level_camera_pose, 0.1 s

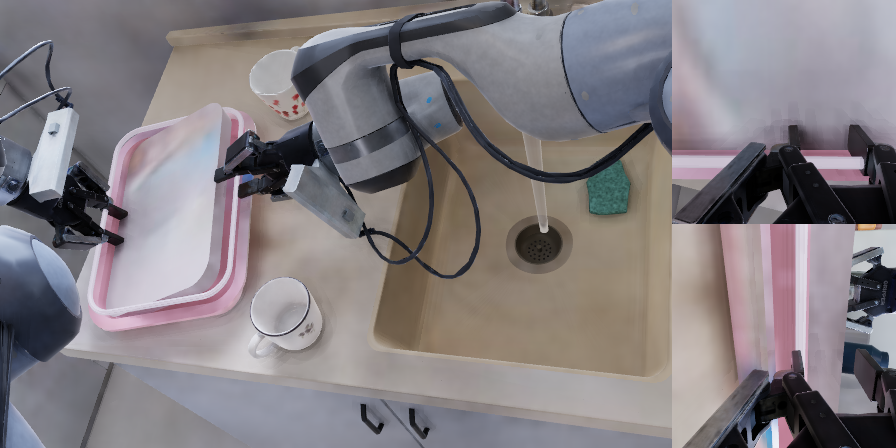R -401 767 585, -95 30 5, -30 -95 0, 45. L -612 810 576, 35 94 1, 2 1 -100, 43. Camera 856, -26 81 52, 95 31 0
R400692396405530505470405500045 L347702394535594501502501400043

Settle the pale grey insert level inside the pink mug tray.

R400692396405530504470405500045 L346710393535594498500498400042
